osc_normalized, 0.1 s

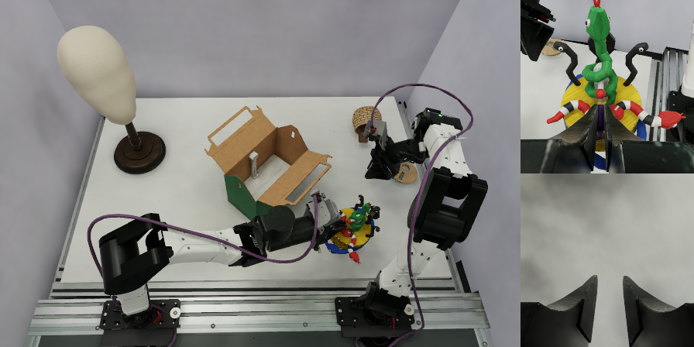R 361 -326 136, 21 67 -71, 90 -41 -12, 28. L 164 -205 203, 27 -96 -6, -96 -27 1, 7. Camera -154 3 952, 53 -1 -85, -1 -100 1

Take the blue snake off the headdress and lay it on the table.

[-0.077, -0.035, -0.038, 0.003, 0.021, 0.040, 0.45, 0.013, -0.040, -0.065, -0.011, 0.000, -0.012, 1.00]
